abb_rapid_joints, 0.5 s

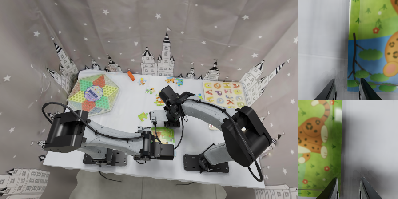R joints 40 85 45 -44 -9 -57, 174 -48 37, -1 19 -98, 99 14 1, 26. L joints -89 78 39 -54 -10 -97, 32 48 33, 17 4 -98, 14 -99 -2, 27. Camera -120 20 827, 47 3 -88, 6 -100 0
T_ROB_R: MoveAbsJ [40.1,84.8,45.4,-44.0,-9.2,-57.4], vmax, fine, tool0;
T_ROB_R: g_MoveTo 25.6;
T_ROB_L: MoveAbsJ [-89.2,77.9,39.0,-53.5,-10.1,-97.0], vmax, fine, tool0;
T_ROB_L: g_MoveTo 26.5;

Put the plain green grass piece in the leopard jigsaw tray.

T_ROB_R: MoveAbsJ [40.2,82.4,48.0,-50.2,-9.3,-57.2], vmax, fine, tool0;
T_ROB_R: g_MoveTo 26.6;
T_ROB_L: MoveAbsJ [-89.2,75.3,42.1,-58.8,-11.0,-97.2], vmax, fine, tool0;
T_ROB_L: g_MoveTo 25.9;
